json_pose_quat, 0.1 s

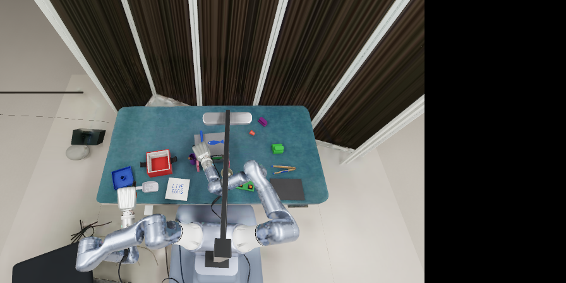R 442 102 152, 4 28 -96, 86 47 18, 98, tips -29 71 129, -37 156 134, -34 78 77, -48 82 65, -65 81 58. L 218 418 230, 64 1 -77, 77 2 64, 37, tips -5 96 119, 12 124 147, 13 81 72, 32 79 72, 49 80 66. Camera -114 24 1347, 48 1 -88, 2 -100 0
{"right": {"position": [0.442, 0.102, 0.152], "rotation": [0.051, -0.495, -0.857, -0.134], "gripper": 0.098, "thumb": [-0.029, 0.071, 0.129], "index": [-0.037, 0.156, 0.134], "middle": [-0.034, 0.078, 0.077], "ring": [-0.048, 0.082, 0.065], "little": [-0.065, 0.081, 0.058]}, "left": {"position": [0.218, 0.418, 0.230], "rotation": [0.243, 0.657, 0.671, 0.242], "gripper": 0.037, "thumb": [-0.005, 0.096, 0.119], "index": [0.012, 0.124, 0.147], "middle": [0.013, 0.081, 0.072], "ring": [0.032, 0.079, 0.072], "little": [0.049, 0.080, 0.066]}}

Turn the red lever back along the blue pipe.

{"right": {"position": [0.427, 0.082, 0.151], "rotation": [0.051, -0.495, -0.857, -0.132], "gripper": 0.104, "thumb": [-0.029, 0.072, 0.129], "index": [-0.037, 0.155, 0.134]}, "left": {"position": [0.218, 0.417, 0.230], "gripper": 0.040, "thumb": [-0.005, 0.097, 0.119]}}
